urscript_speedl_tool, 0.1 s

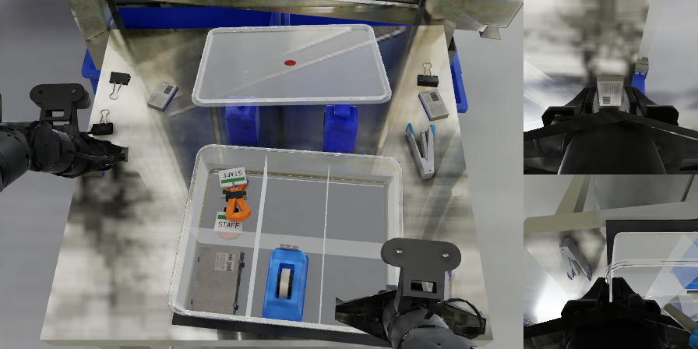R 137 639 181, 6 83 56, -99 -1 11, 2. L -304 688 421, 0 89 45, -100 0 0, 35. Camera 705, -5 87 49, 100 5 0

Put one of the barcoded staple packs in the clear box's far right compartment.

speedl(in_tool([0.004, 0.007, 0.007, -0.02, 0.00, 0.02]), a=5) # right
rq_move(255) # right
speedl(in_tool([-0.013, 0.000, -0.025, 0.00, 0.00, 0.00]), a=5) # left
rq_move(195) # left
